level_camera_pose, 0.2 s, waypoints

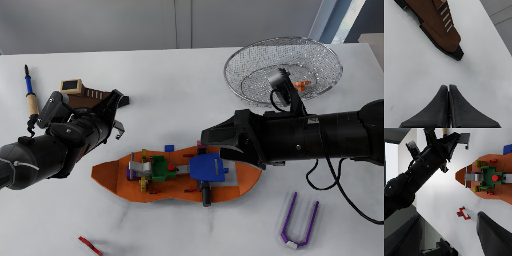R 41 415 249, -86 47 20, 50 86 9, 57. L -185 556 396, 4 68 73, 59 -60 54, 3. Camera 643, 0 83 56, 100 0 0
R510604312414547520550586509057 L454639349504568573559440554003

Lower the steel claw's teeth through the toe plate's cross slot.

R508605314414546521549587510056 L465633344529568567525427564000
